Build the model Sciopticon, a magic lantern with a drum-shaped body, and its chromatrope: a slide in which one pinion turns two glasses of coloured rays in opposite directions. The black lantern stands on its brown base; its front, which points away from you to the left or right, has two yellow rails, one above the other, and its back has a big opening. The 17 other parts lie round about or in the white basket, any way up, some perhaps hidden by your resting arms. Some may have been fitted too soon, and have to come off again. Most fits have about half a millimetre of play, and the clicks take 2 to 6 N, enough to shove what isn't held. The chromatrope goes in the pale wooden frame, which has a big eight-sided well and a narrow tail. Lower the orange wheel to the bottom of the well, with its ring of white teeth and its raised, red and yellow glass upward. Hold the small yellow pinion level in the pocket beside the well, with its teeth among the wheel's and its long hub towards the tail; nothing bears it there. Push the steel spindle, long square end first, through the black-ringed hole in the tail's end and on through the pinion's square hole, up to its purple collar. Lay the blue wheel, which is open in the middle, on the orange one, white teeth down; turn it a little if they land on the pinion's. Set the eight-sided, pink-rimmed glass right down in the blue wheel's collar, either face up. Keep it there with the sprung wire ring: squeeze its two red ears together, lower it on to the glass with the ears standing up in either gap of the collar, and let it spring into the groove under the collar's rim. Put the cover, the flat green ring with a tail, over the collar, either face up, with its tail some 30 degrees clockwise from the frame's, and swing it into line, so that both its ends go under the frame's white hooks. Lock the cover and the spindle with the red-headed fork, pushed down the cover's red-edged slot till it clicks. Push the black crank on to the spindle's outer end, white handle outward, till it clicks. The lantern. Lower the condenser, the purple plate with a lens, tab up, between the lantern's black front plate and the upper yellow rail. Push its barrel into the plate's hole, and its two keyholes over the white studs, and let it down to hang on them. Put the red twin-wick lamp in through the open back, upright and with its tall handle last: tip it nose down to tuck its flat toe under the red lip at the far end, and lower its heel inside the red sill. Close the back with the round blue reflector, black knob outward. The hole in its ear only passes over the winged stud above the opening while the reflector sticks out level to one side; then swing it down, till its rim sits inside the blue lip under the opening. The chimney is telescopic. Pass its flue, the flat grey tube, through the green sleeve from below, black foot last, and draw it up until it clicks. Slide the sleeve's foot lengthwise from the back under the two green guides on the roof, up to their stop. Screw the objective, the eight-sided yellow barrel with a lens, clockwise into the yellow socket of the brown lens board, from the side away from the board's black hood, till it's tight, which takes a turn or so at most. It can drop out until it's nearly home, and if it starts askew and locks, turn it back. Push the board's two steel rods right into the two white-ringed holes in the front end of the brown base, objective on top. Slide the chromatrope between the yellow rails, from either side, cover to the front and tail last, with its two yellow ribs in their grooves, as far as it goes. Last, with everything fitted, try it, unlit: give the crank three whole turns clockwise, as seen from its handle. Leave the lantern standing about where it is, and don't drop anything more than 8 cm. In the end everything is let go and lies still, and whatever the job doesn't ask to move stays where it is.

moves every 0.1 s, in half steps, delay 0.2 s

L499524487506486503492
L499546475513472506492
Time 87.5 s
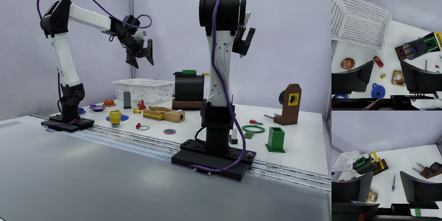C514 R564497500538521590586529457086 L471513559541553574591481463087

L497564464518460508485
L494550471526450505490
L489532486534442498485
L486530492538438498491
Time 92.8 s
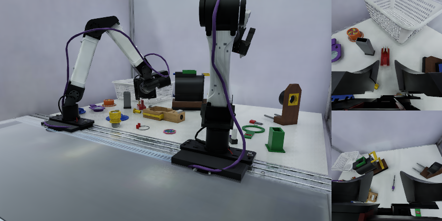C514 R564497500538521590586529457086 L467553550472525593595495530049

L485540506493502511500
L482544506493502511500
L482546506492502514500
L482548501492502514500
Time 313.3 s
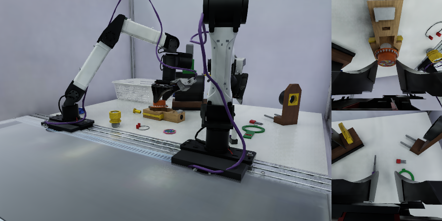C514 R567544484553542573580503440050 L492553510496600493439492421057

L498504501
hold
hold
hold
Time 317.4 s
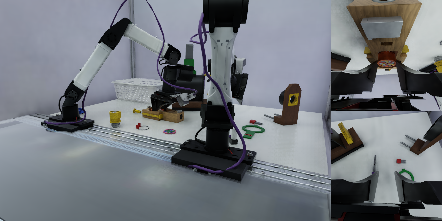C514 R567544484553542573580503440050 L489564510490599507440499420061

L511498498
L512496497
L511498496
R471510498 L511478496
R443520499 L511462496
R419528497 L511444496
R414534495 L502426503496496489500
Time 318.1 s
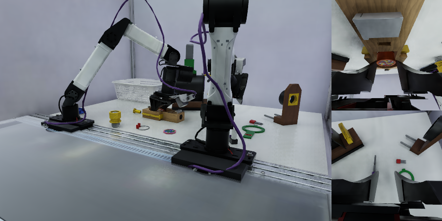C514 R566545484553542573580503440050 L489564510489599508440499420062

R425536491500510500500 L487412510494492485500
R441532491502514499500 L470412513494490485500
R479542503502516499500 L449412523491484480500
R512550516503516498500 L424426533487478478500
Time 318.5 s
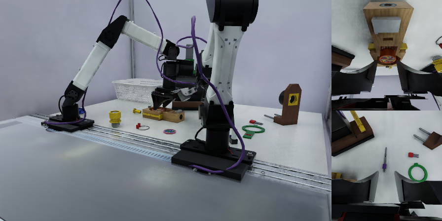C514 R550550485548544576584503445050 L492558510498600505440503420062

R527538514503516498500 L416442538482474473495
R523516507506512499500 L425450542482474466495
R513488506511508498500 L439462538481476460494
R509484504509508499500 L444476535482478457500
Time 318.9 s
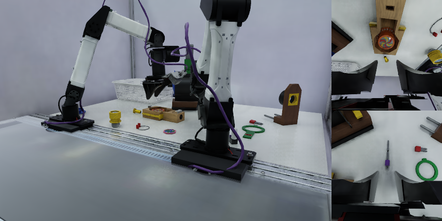C514 R548559487551546573582500443050 L484548514508600501449505414061

R510492497504508500500 L448488533482480457500
R510496494502508499500 L450496534482480457500
R509496495502506499500 L455506534482480455500
R507496496 L458516534484480454500
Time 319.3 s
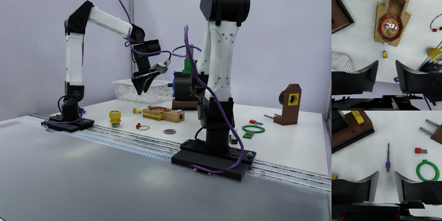C514 R548558488551544574581503442050 L473543520528596495464506407055

R504498495 L465526530485482455500
R502498496 L477528528488488460500
L490526522491492466500
L501512513494498474500
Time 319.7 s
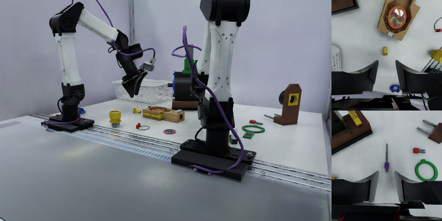C514 R549557488553543573580503440050 L462548527549587493481503402055

L509510507498500480500
L515510502499502487500
L513516499499502491500
L509518499
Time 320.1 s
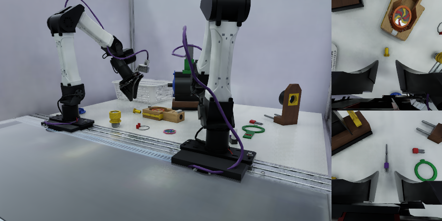C514 R550557487554542573580503440050 L461551529558581493484502401055

L508520498
L507524496495500499500
L505528492493500500500
L504528491491500501500
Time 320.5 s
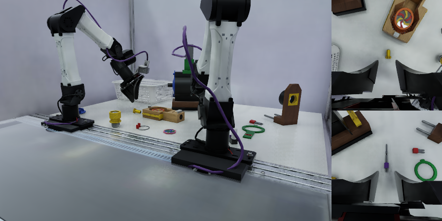C514 R550557487554542573580503440050 L462553530561579495484506401055

L503522489491500501500
L503516489491500501500
L501514490491498501500
L499514487489498502500
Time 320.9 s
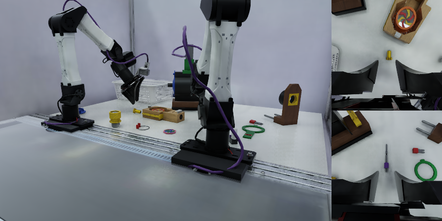C514 R550557487554542573580503440050 L463555531561579495484506402055

L497514488489498502500
L497512488490500503500
L497508490494500501500
L499504494
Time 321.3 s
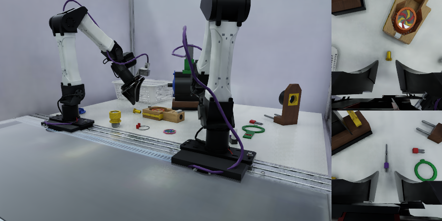C514 R550557487554542573580503440050 L463556530562579494484505401055

L497500495
hold
hold
R503512510502500496500 L502514496499502505500
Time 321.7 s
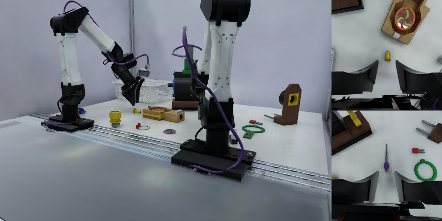C514 R550557487554542573580503440050 L463557529561578492484503401055

R508524518506500494500 L508528493500502507500
R508524518506500494500 L509526495500502507500
R512524521507500496500 L510530501502500508500
R511508526511500496500 L509526511506498506500
R511506531512500497500 L511528514508498505500
R505506525510498497500 L506522515509498504500
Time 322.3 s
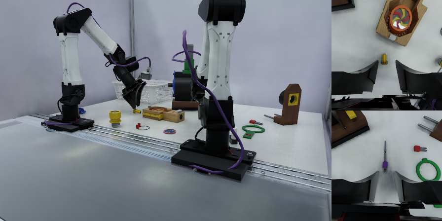C514 R551562487554543572580501439050 L464560526559580488482498402055

R503504524509498499500 L506518518509496504500
R504502526509498499500 L506516518510496501500
R504508523506498499500 L507518519510496501500
R505510525 L506522518508498502500
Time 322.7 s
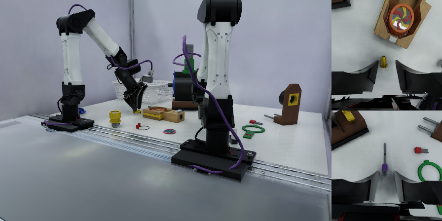C514 R553564490556540573579502439050 L466563526558580487481498402055

R505508527506496499500 L507522517508498502500
R502500527507496500500 L506516518508498502500
R500498523504496500500 L503510517510498501500
R496498521 L501504518510496501500
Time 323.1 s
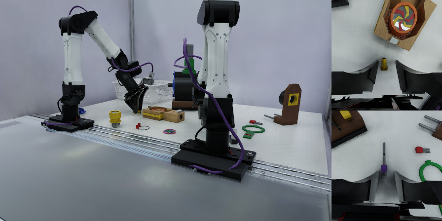C514 R554566490556540573579502438050 L467566526558580487482498402055

R496498521 L501504518508496502500
R496498521 L500502516509496504500
R495498519 L500502516509498504500
R498498515 L502502515508498502500
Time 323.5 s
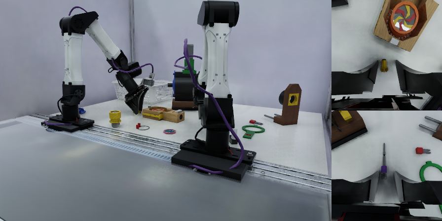C514 R554566491556539573579502439050 L467567526559580487482498402055

R498498508 L501500513505498501500
R499498505 L501500509
L500500504
hold
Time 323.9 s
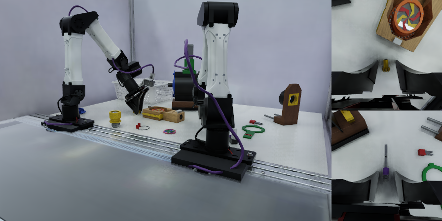C514 R554566493555539574580502440050 L467567527558581491483501402055

hold
R500498500503500501460 L501498502499500498460
R500498500503500501460 L503498501499500498460
R500500500503500501461 L503498501499500498460
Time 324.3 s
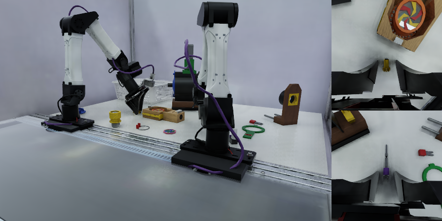C514 R554566493555539574580502440045 L467567528557582491483501401049

R502500499500502500483 L504498500499502498483
R501500497500502500483 L503498501499502498484
R501500497500502500483 L503498501499502498484
L502498499499502498484
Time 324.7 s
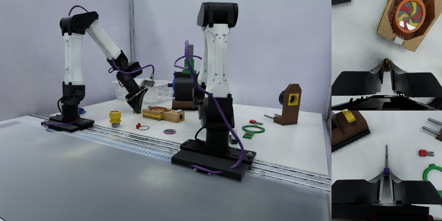C514 R554566494554538575580503440018 L467567528557582491483501401017

L503498498
L503498498
L503498498
L503498498
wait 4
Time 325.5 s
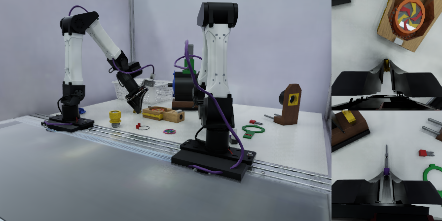C514 R554566494555538575580503440018 L467567527558581491483501402017

hold
hold
hold
hold
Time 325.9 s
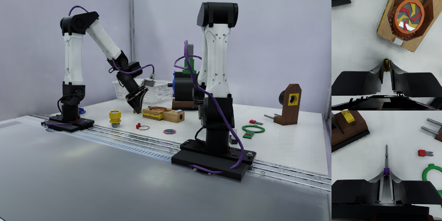C514 R554566493555538574579503439018 L467567527558581490482501402017

R500472500500498500490 L499468498
R499444503 L498436497
R499438514500486500490 L500412481501508497490
R498442529503476501490 L503398466502514492490
R497466534500468500490 L499404452499518491490
R492486530495462499490 L511422436496524493490
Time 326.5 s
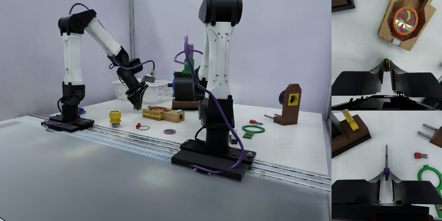C514 R554561493555538574579503439018 L468563527557581489482499402017

R484482532499456498490 L523436428493528492490
R480474537503454498490 L534442429495530491490
R480466537506452499490 L548452432494530490490
R479462536511450498490 L562458440496528489490
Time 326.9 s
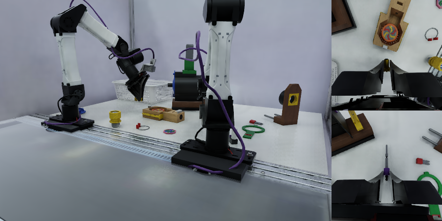C514 R555559495545541579586503450018 L471550519559578481470500405017

R478458534511450498490 L569466448496526486490
R476460530512450497490 L576486452496522489490
R473460530512448497490 L578504459493520492490
R474462527512448497490 L585506466497518490490
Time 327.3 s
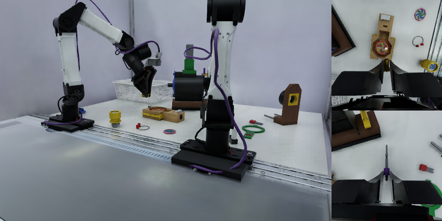C514 R555559497531542585593504465018 L480544509559575470455500411017

R474462522514448496490 L592510475497514488490
R472460519514446496490 L595514481498512485490
R471460517514448496490 L585514487498510485490
R469460511514444496490 L566528494502506480490
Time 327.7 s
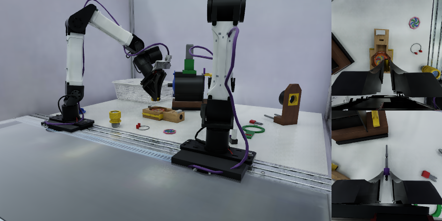C514 R554559497515542589598505481018 L491548503556573461444498417017

R467462508514438496490 L545536497506502475490
R465464500514434496490 L531526501506500478490
R463466492514430496490 L514522496502498487490
R457472482514428496490 L511506498500498493490
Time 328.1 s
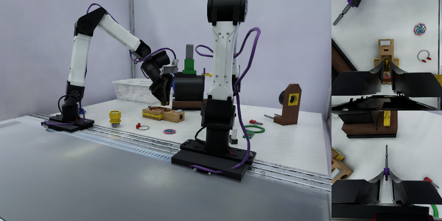C514 R553558496497541591600507500018 L500552502559570459441503420017

R452476475512426497490 L507504496
R450478467513426499490 L500506493
R449482461512424500490 L499508494
R447486450513426502490 L496508493
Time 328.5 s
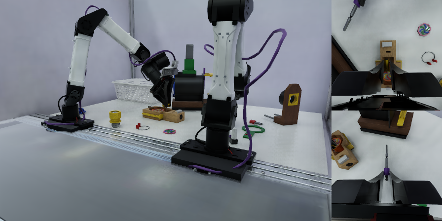C514 R551557493477540589597506522018 L502553502562568460441507420017

R445492442511426503490 L495506496
R441498428511426507490
R438504418509428511490
R444502433508444514490
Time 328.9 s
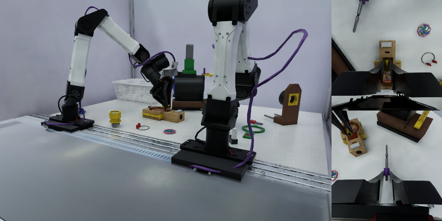C514 R549556488455539580588503548018 L502554502562567460441506419017

R437502433506454518490
R438494439509462520490
R446490448509466520490
R458486460509474520490
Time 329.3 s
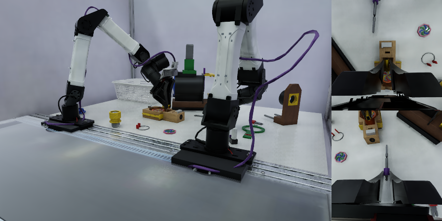C514 R546560479437542566573501569018 L502554502562567460442506419017

R459484478509484520490
R460482491511494522490
R463484501511500522490
R463488504511502522490
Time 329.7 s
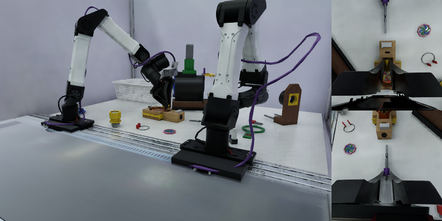C514 R542563473429542556562502578018 L502554502562567460442506419017

R463486508509502520490
R465484511509502520490
R468482512510502517490
R475480508507500517490
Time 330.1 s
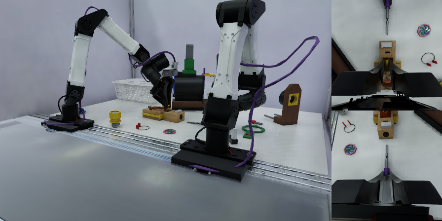C514 R539565472428541557563503578018 L502554502562567460442506419017

R478478506509500515490
R481478504506498515490
R480478502506498515490
R478478499506498515490
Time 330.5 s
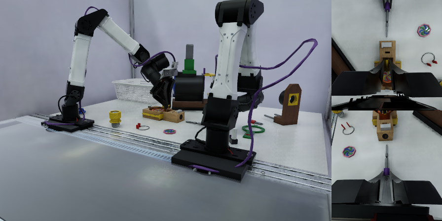C514 R538566473429539558564502577018 L502554502562567460442506419017

R478478499506496515490
R480478498506496515490
R483478499505498513490
R487480501506498510490
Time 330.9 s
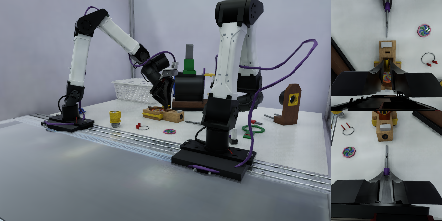C514 R538565474429539558564503577018 L502554502562567460442506419017

R491486501504498507490
R493492500
R496498498
hold
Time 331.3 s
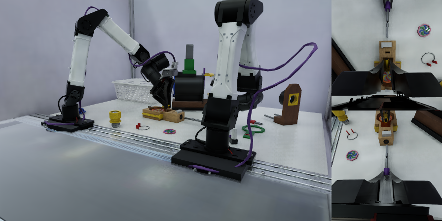C514 R536563474426534559563504577018 L502554502562567460442506419017

hold
hold
hold
hold
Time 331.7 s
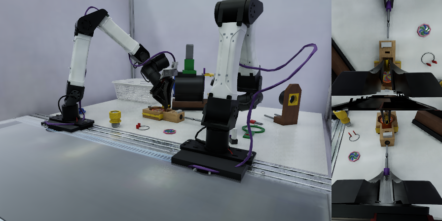C514 R535563474426533559563505577018 L502555502562567460442506419017

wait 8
R502502503 L500502500
R500502507501498497490 L500504500499500503490
R498500508500496496490 L500508500500500504490
R497500511500496496490 L502510499501502506490
R500500512500496496490 L503510501500502507490
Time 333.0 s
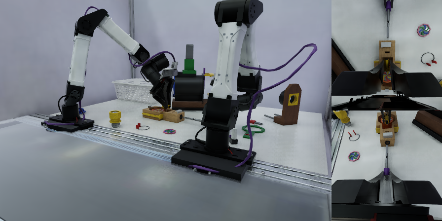C514 R535562474425533558563504578018 L501555501562567460442505419017

R502504511497496495490 L504512502501500509490
R502504508 L507510508
R502506503 L513508511
R501510497 L514506512
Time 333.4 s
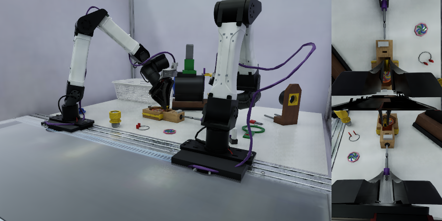C514 R534562475425533557561502579018 L500555500560569459441503419017

R500512496 L516506516
R501510497 L516506516
R501510497 L518506515
R501510497 L514508512
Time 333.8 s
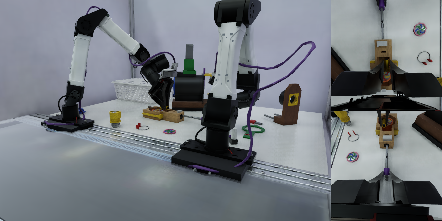C514 R535561476425534556560501580018 L500555499559569458441502420017

R501508497 L506510510
R499504498 L501508506
L500502504
hold
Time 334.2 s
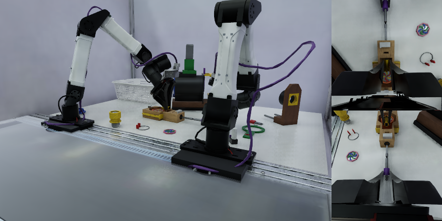C514 R535562476425535556560503580018 L501556501559570459441502419017

hold
hold
hold
R499498503 L501502502
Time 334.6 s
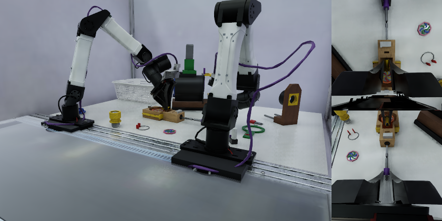C514 R534563476425535555560503580018 L502556501558570460441502419017

R500498504 L501506502
R499498505502498499490 L501510502498500501490
R497496506 L502516503
R498498508 L502518503
R496498509502496499490 L502518503
R497498511 L505514504498500497490
R498500513 L505516504499500494490
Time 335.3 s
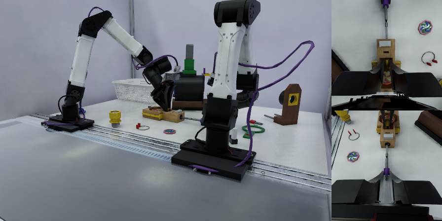C514 R534562476424535554559503581018 L501559501557571459441501419017

R496502509500496500490 L504518502499500494490
R498504508 L501520502499500494490
R497502511501496502490 L496526498
R495502508 L494530497
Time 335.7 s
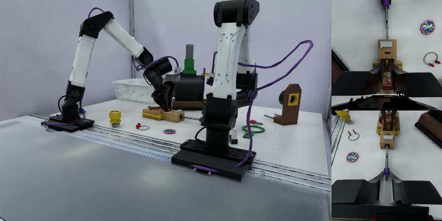C514 R533562478423535553558502582018 L502559502558571459441502419017

R496502505 L491530496
L490524494
L490520494
L490518494
